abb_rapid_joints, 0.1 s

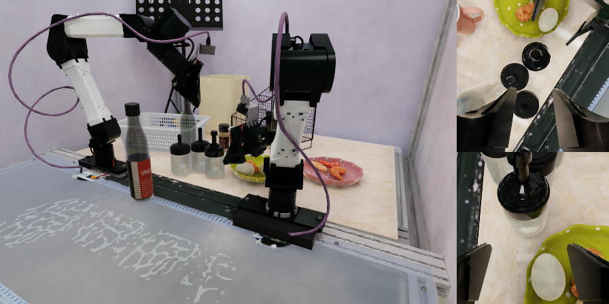R joints 21 55 12 1 -59 -37, 142 -105 84, 4 94 -34, 100 -5 -2, 86. L joints -74 71 70 -45 -12 -10, 116 4 242, 38 -61 -70, -85 -52 -1, 41. Camera -565 -474 383, 82 45 -34, 48 -87 0
T_ROB_R: MoveAbsJ [21.0,54.5,12.1,1.3,-59.0,-37.1], vmax, fine, tool0;
T_ROB_R: g_MoveTo 86.4;
T_ROB_L: MoveAbsJ [-74.3,70.6,70.3,-45.2,-11.6,-10.2], vmax, fine, tool0;
T_ROB_L: g_MoveTo 40.6;

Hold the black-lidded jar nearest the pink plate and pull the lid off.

T_ROB_R: MoveAbsJ [22.4,57.4,10.1,8.8,-60.7,-34.9], vmax, fine, tool0;
T_ROB_L: MoveAbsJ [-73.6,72.1,62.4,-34.3,-10.2,-9.0], vmax, fine, tool0;
T_ROB_L: g_MoveTo 39.6;
